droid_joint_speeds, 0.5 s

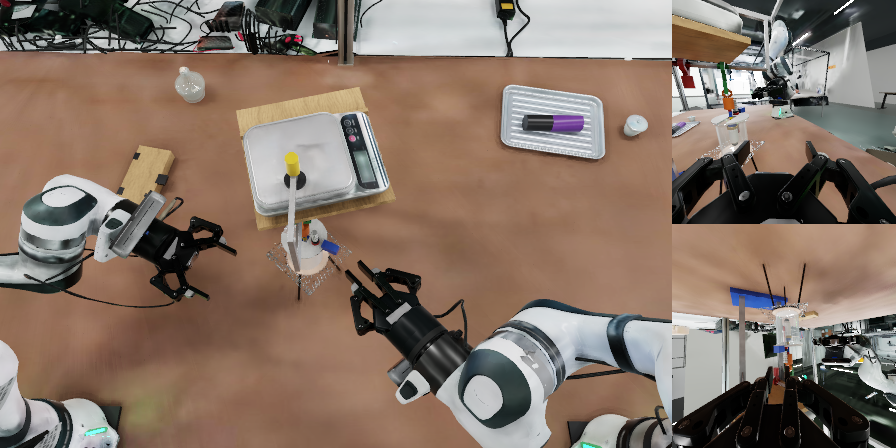R joints 54 -8 19 -152 -137 131 -20, 261 -22 269, 74 63 -21, -64 76 2, 22. L joints 75 56 -80 -154 -34 133 133, 268 216 214, -41 -90 -11, -91 41 0, 88. Camera 3 0 1023, 42 2 -91, 3 -100 -1

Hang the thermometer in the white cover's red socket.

done
